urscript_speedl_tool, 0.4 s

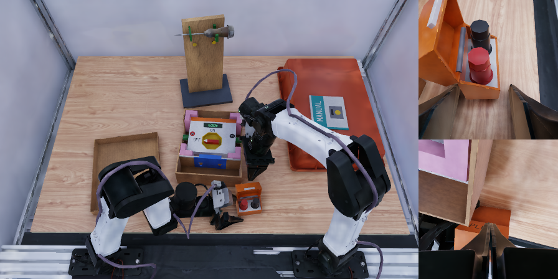R 110 866 396, -20 98 -6, 97 21 12, 0. L 74 929 313, 97 20 11, 11 0 -99, 59. Camera 947, -1 86 51, 100 1 0

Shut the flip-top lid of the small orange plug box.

speedl(in_tool([0.000, 0.000, 0.000, 0.00, 0.00, 0.00]), a=5) # right
rq_move(255) # right
speedl(in_tool([0.000, 0.000, 0.000, 0.00, 0.00, 0.00]), a=5) # left
rq_move(79) # left
